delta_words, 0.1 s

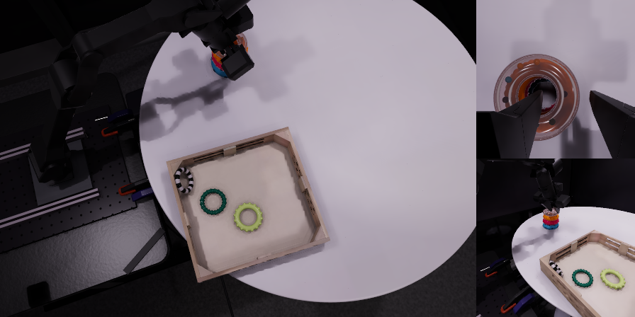R -8 795 521, 36 91 21, 48 2 -88, 45. Camera 899, 0 95 30, 100 0 0

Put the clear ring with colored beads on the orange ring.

R left 15 up 36 near 7 tipaway 1 tipright 2
